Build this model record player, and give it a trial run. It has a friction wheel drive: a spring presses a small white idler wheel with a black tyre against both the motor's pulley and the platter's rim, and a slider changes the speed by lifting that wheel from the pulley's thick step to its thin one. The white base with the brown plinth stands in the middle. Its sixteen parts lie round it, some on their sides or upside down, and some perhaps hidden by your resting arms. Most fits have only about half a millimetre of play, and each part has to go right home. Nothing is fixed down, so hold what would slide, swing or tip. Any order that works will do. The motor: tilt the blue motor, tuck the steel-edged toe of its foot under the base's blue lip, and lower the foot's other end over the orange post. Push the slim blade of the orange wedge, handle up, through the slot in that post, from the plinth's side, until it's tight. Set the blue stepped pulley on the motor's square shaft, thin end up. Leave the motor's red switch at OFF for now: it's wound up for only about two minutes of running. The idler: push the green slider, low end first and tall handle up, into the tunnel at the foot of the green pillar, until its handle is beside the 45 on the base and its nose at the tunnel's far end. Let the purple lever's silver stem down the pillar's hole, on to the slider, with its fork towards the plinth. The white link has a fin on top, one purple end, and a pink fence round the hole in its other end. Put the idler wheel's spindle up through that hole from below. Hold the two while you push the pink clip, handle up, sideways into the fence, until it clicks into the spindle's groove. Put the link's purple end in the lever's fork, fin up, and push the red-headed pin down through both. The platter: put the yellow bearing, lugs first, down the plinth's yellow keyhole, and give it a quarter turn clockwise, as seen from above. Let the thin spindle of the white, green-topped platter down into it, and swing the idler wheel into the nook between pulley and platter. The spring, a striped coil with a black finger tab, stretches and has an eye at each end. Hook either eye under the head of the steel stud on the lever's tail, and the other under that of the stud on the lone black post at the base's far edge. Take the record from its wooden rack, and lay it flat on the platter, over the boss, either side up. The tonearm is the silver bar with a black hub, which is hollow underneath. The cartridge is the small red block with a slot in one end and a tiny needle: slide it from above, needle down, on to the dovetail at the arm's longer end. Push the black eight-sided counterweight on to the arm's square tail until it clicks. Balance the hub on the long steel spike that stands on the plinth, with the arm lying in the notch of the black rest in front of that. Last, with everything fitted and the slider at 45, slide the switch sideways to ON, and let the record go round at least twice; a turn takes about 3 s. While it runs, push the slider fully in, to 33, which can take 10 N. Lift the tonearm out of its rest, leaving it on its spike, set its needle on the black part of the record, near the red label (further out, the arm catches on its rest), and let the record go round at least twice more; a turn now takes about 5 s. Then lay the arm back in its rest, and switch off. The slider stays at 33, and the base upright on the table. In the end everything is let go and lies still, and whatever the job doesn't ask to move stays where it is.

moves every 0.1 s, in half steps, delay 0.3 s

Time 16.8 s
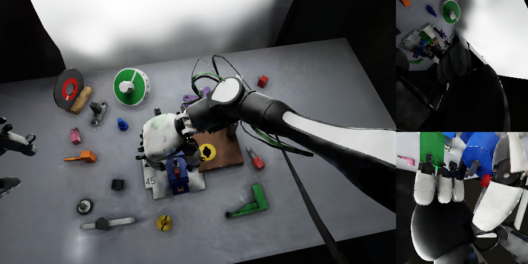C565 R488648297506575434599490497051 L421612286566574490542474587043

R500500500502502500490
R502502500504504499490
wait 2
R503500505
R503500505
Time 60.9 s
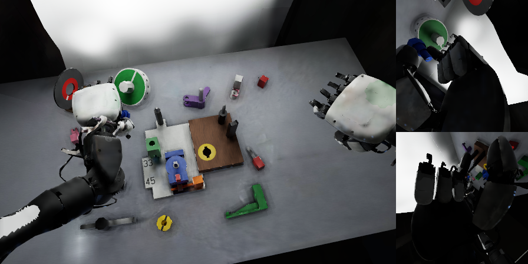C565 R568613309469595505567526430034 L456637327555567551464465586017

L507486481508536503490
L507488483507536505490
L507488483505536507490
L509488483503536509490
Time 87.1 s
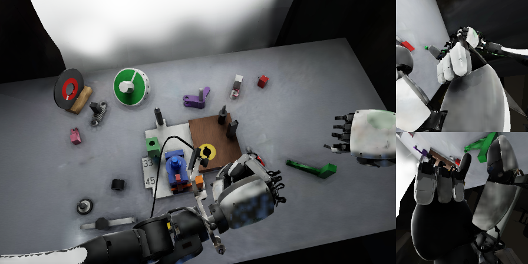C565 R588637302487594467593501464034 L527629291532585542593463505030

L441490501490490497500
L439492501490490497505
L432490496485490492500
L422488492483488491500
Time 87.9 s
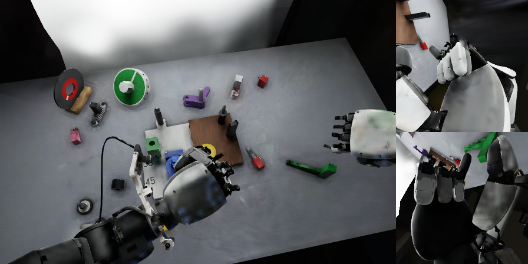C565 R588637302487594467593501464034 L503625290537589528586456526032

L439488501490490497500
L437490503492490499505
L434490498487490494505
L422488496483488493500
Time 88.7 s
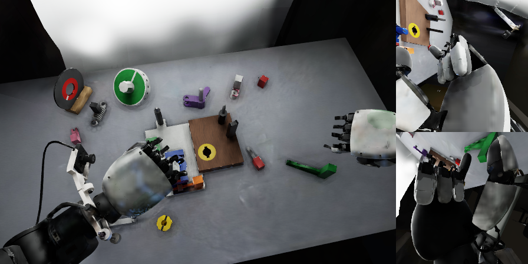C565 R588637302487594467593501464034 L481622288545588514576454546034

L435490504492490499500
L433490504492490499500
L430488497485488494500
L417488498483488495500
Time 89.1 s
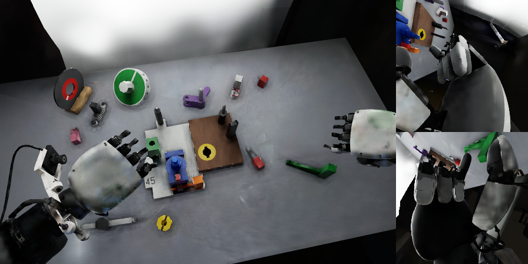C565 R588637302487594467593501464034 L470620288549587508570456556034

L435490502492490499500
L435490502494490499500
L430488497485488494500
L417488498483488495500
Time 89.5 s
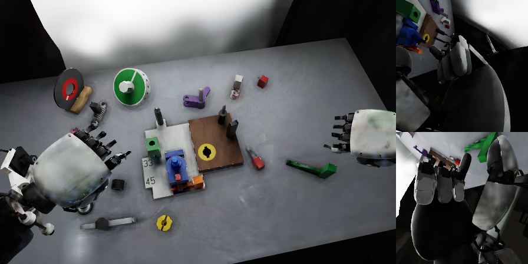C565 R588637302487594467593501464034 L458618287553584502564458565034

L435490504492490501500
L435490502492490501500
L432490496485490494500
L424490496483488493500
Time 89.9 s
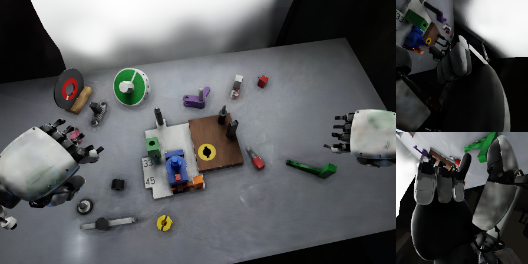C565 R588637302487594467593501464034 L447616286558581497557462573034

L437492501490490500500
L447492502494492501500
L458494498490494497500
L460498496490496498500
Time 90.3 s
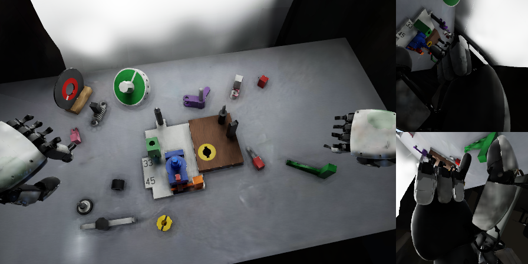C565 R588637302487594467593501464034 L438615285563577493551466579034

L462498500494496501500
L472498500496496499500
L476498498496496499500
L480500497494498499500
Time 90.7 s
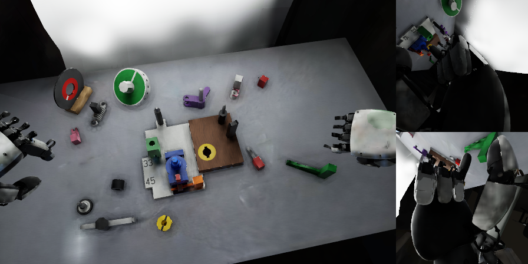C565 R588637302487594467593501464034 L429613285565576491546470584034

L482500499
L480498501496498499500
L482500497
L488500498
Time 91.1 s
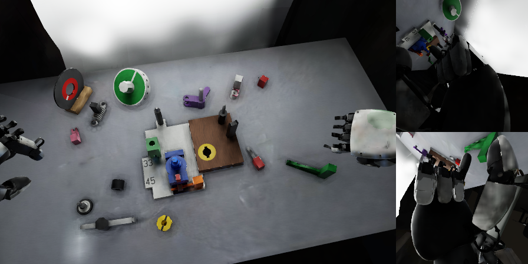C565 R588637302487594467593501464034 L425612285566575491543472586034

L496502499
hold
hold
hold
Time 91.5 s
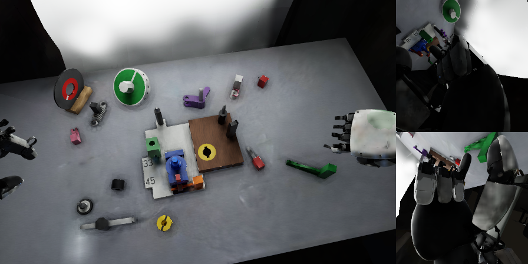C565 R588637302487594467593501464034 L422612285566574490542473586034

hold
R482510485
R466520473
R469516475
R473518478498502500500
R476522482
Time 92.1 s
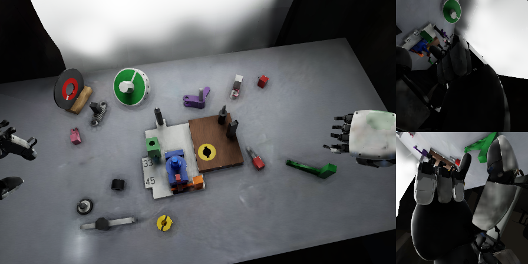C565 R587637301487594468593500464034 L422612285566574490543474587034

R475522480
R482512487
R493516495
R498518500
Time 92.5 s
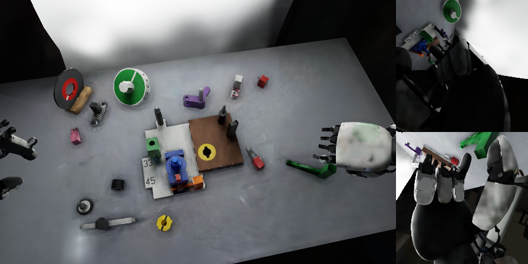C565 R582641297488594468593500464034 L422612285566574490543474587034

R498522498
R500520498
R502518498
R502518498
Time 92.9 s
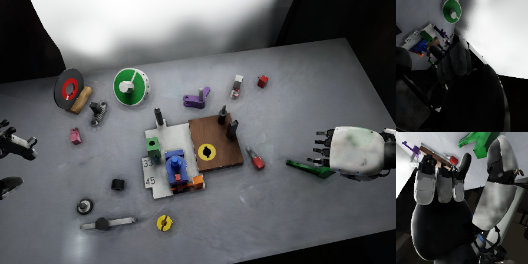C565 R580643296487594468593501464034 L422612285566574490543474587034

R500520498
R500516498
R500510498
R502504498
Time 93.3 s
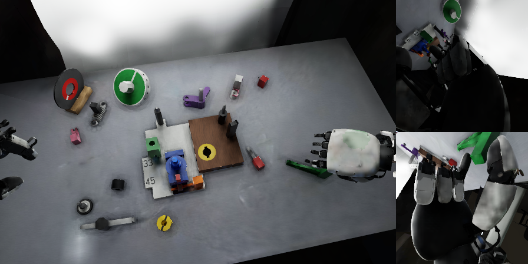C565 R580646296487594468593501464034 L422612285566574490543474587034

R502502500500500498467
R502502500500500498467
R502500500500502500481
R502500500500502500486
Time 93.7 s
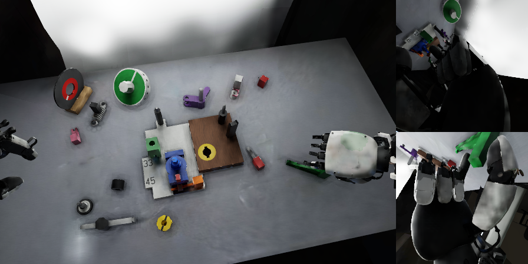C565 R580648296487594468593501464034 L422612285566574490543474587034

R500500500500500500486
R500500500500500500486
hold
hold
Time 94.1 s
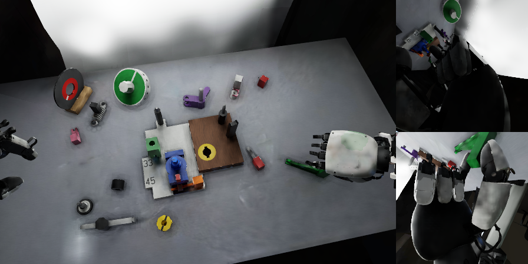C565 R580648296487594468593501464018 L422612285566574490543474587034

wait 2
R498474500 L510514475493510507500
R498448500 L521528453486522514500
R491428495502502498490 L524528449484522514500
R484418496504508499490 L525522457488518510500
R483424491504508499490 L517516468490516511500
R470436481502510500490 L517518466490516511500
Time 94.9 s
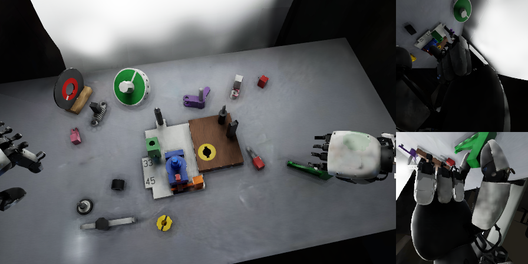C565 R580646294488593466593499464018 L423616280560577481551481584034

R460444474500512502490 L521518469490516511500
R450448468499512504490 L522520463490516511500
R444454469499514506490 L523518467491516509500
R438460468499516508490 L522520461488516510500
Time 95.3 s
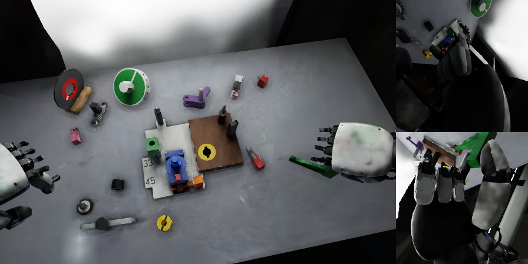C565 R577633292487594467591498458018 L427621272551579466563493578034

R436466468499514508490 L521520467491516509500
R434472470497514508490 L525518465491516509500
R429474473497514508490 L526522461488518510500
R427476475497514508490 L530522464491518509500
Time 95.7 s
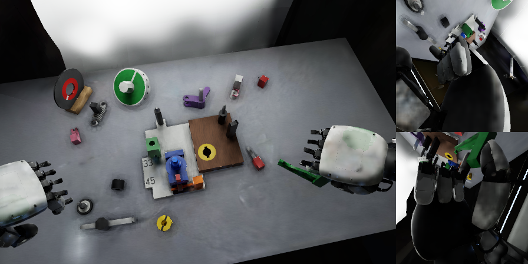C565 R565625285480592466586500449018 L431627263537580452573507568034

R423480476497512508490 L527520466491516509500
R422486478497510508490 L526522461489516508500
R420488480497510506490 L528522464491518509500
R415492477495508503490 L528524462489520508500
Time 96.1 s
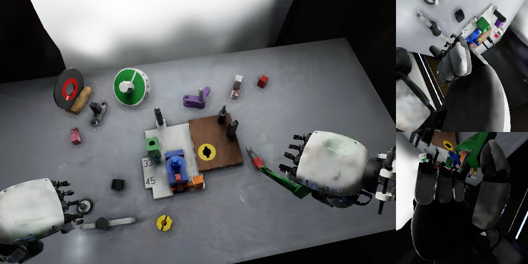C565 R553621279473589464580500440018 L434631255523578442580519557034

R412492481498506502490 L530524460489518508500
R414494483496506501490 L530522462489518508500
R411496484496506501490 L524512475493512505500
R409498484496506499490 L517504493
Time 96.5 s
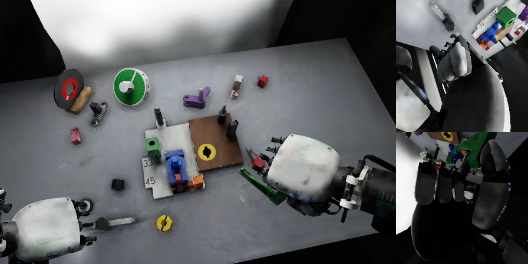C565 R542620276469588464574499433018 L436635249511575435584529547034

R411500488501502496490 L508500499
R410504490500506498490
R408506494500508498490
R411508497503506496490
